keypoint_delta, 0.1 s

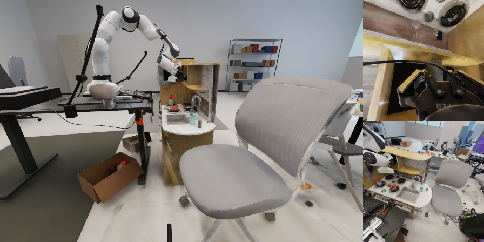R 69 130 1415, 72 55 43, -53 2 85, 42. Camera 468, 0 35 94, 100 0 0

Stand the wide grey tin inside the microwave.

R504501499511500483490498520
